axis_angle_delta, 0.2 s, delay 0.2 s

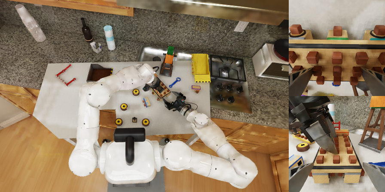R 425 -241 92, 80 54 -28, 56 -83 0, 86. L 505 -183 93, 26 -39 -88, 83 56 0, 77. Camera -117 -39 1085, 48 -3 -88, -3 -100 2

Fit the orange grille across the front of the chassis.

right gripper: 8.7
left position: -0.2 0.1 -1.6; rotation: 0.70 0.71 0.03 0.4; gripper: 3.6
